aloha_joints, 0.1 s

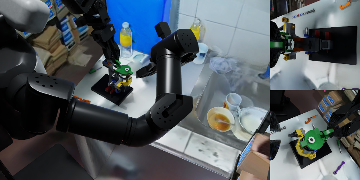R joints -68 -48 57 -98 -24 63 87, 435 -152 227, -25 58 -78, 91 -14 -40, 15. L joints -94 32 -84 -105 -106 -72 18, 436 -5 211, 7 -38 -92, 99 17 0, 10. Camera -143 -708 1068, 46 46 -76, 71 -70 0
[-1.645, 0.553, -1.464, -1.831, -1.845, -1.258, 0.315, 0.11, -1.190, -0.839, 0.991, -1.715, -0.415, 1.098, 1.526, 0.16]

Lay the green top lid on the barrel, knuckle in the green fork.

[-1.634, 0.550, -1.469, -1.828, -1.848, -1.251, 0.310, 0.00, -1.190, -0.839, 0.991, -1.715, -0.415, 1.098, 1.527, 0.16]
